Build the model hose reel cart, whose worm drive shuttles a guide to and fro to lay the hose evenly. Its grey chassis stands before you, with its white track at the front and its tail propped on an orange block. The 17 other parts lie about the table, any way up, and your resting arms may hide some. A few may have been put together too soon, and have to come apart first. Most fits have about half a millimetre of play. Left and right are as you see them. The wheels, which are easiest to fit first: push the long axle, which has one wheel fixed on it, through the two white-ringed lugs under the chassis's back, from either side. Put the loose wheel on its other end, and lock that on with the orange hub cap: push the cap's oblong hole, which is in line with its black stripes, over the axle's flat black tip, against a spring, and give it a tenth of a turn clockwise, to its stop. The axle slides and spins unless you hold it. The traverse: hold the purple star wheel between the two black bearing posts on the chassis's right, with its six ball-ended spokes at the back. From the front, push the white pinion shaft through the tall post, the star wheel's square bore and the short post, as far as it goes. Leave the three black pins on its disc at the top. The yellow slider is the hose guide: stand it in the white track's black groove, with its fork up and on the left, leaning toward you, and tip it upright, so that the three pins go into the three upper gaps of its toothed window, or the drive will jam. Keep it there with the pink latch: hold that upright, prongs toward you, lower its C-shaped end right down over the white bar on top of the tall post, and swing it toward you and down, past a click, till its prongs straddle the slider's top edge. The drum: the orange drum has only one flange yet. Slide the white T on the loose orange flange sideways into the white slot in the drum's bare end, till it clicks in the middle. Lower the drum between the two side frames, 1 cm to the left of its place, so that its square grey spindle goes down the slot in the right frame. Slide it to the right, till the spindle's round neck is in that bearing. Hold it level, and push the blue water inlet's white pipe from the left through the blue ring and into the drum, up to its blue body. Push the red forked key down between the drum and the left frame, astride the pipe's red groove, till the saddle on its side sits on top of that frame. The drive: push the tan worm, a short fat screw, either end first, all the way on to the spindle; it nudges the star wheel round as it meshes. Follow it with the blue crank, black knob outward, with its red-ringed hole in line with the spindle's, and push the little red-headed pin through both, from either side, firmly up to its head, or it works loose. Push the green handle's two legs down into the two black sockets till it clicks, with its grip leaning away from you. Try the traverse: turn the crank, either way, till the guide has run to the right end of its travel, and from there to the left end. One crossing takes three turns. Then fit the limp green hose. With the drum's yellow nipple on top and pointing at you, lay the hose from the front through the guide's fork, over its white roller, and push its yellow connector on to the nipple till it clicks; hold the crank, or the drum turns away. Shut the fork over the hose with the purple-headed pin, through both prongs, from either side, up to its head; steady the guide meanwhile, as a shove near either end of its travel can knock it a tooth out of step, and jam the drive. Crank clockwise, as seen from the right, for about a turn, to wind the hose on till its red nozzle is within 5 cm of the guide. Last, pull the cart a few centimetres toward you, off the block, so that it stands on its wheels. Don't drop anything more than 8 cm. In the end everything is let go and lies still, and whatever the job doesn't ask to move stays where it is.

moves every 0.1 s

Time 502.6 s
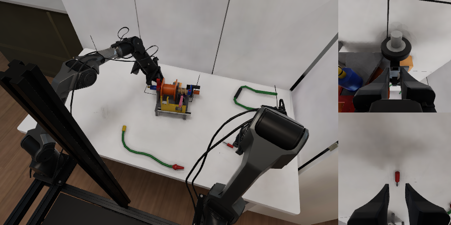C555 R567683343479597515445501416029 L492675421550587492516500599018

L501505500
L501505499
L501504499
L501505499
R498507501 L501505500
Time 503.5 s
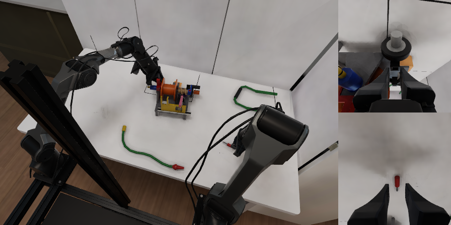C555 R566688344479597515445501417029 L492675421550587492516500599018

R492524503497499501500 L501505499
R493517502 L501505500
R495510501 L501505499
R496505501 L501504499
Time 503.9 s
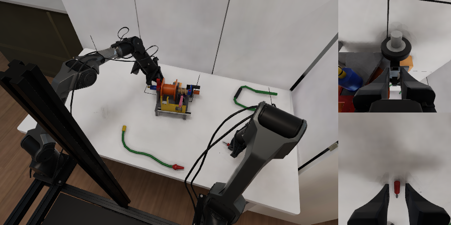C555 R565692344479597513445499416029 L492675421550587492516500599018

R497504501 L501505499
R497503501500499501471 L501505500
R497503501499499501471 L501505500
R498502501500499501486 L500505499
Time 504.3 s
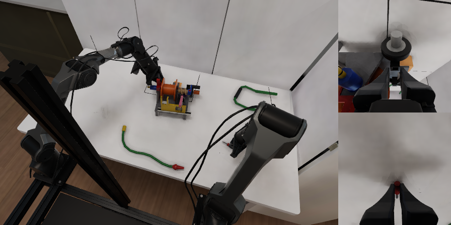C555 R565693345478597513445499416010 L492675421550587492516500599018

R499502500499500501491 L501505499
R499502500499500500491 L501505499
R499502500499500500491 L501504500
R500486499 L501505499
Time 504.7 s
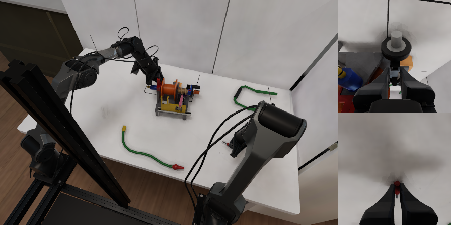C555 R564693345478597513445499416010 L492675421550587492516499599018

R500471498 L501504499
R501472498 L501505500
R501480500 L501505500
R501490500 L501504499
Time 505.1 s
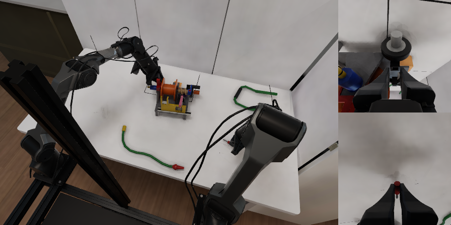C555 R564687345477597512446497416010 L492675421550587492516499599018

R501493500 L501504499
R502493500 L501505499
R502493501 L501505500
R501494501 L501504500
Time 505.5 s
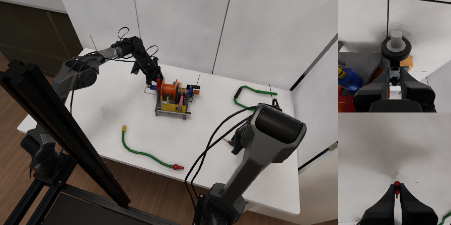C555 R564686344477597512446498416010 L492675421550587492516499599018

R501497501 L501504499
L501504499
L501505499
L501505499
R495488500503494495491 L501505500
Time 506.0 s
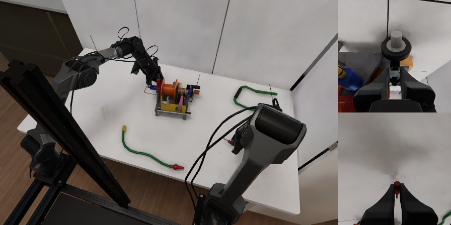C555 R564685345478597513446499416010 L492675421550587492516499599018

R490477501505488490491 L501505500
R492482506507484487491 L500505499
R497494511508482486491 L501505499
R501502516509482486491 L501505499
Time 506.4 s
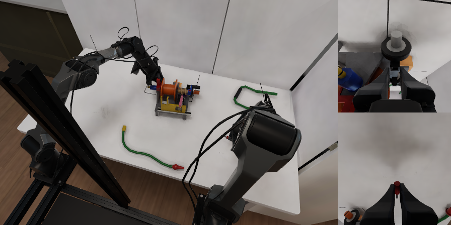C555 R562679347486598516459509409010 L492675421550587492516499599018

R504503519511481486491 L501504499
R504501521511481486491 L501505499
R503500521511480485491 L500505499
R501499522511480485491 L501505499
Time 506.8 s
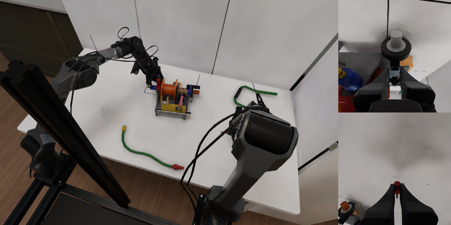C555 R563680354497596527484526405010 L492675421550586492516499599018

R500498522511480485491 L501505499
R499496522510481485491 L500505499
R499495522511481484491 L501504500
R498494522511481484490 L501504500
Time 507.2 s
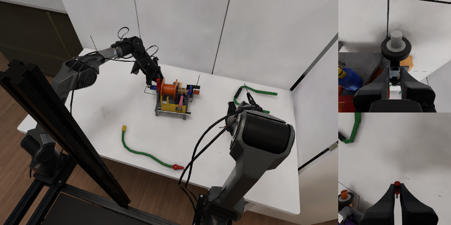C555 R562679361505593537509537408010 L492675421550586492516499599018

R497493523511481484490 L501505499
R495491523511481484490 L501505499
R494490523511481484490 L501505499
R492488523511481484490 L500504500
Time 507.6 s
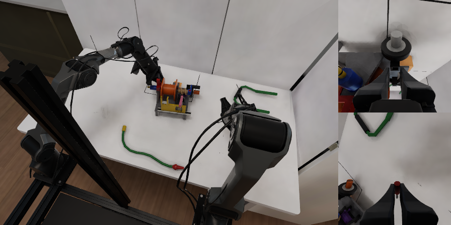C555 R560676368510587549534543416010 L492675421550586492516499599018

R491487523512481484490 L500505499
R489486522512481484490 L501505499
R488485522512482484490 L501505499
R486484521513482483490 L501505499
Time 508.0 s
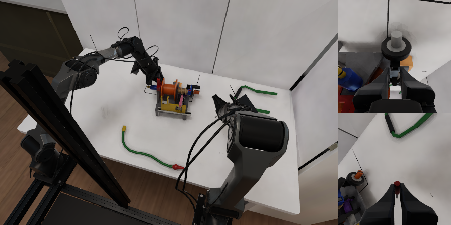C555 R557673375511580559555545429010 L492675421550586492516499599018

R485482521513483483490 L501505499
R485481520513484483490 L501505499
R485480519513484483490 L501505499
R484479518514484483490 L501505499
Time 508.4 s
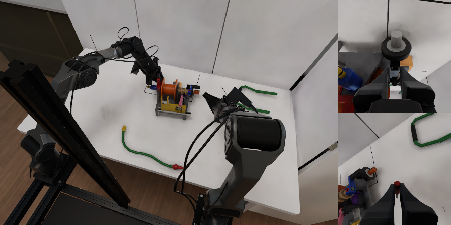C555 R551667381511569571574542447010 L492675421550586492516499599018

R482478517514484483490 L500505499
R480476516514484483490 L501504500
R478475515515484483490 L501505500
R477474513515484482490 L501505499
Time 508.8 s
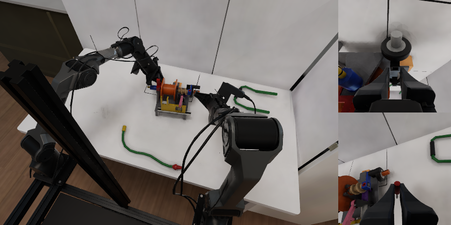C555 R545661387508558581588535467010 L492675421550586492516499599018

R476474512516484482490 L501504499
R475473511516485483490 L501504499
R474474510517485483490 L500505499
R474480513517486484490 L501505499
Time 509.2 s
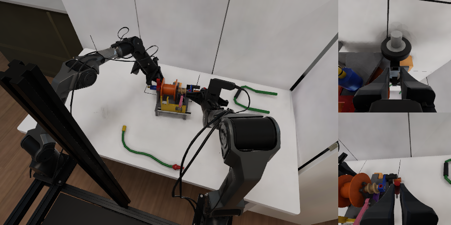C555 R535652391500541591598520491010 L492675421550586492516499599018

R476488516516488485490 L501505499
R480495515512491488490 L501505499
R484499513510493490490 L501504500
R487499513509495492490 L501505499
